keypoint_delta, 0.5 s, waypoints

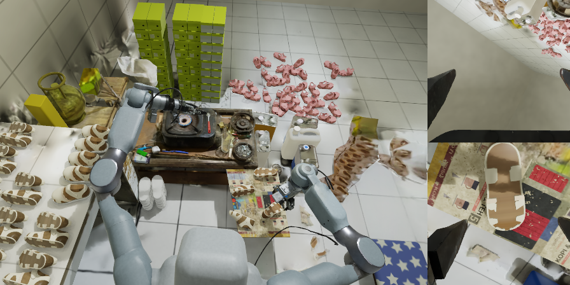R 364 1257 510, -12 99 -1, -51 -6 86, 89. L -28 915 819, 87 45 20, -43 47 77, 101. Camera 1338, 2 82 57, 100 -3 0

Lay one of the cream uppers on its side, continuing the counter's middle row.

R491525500520495501513507486 L503470473460522510481562503
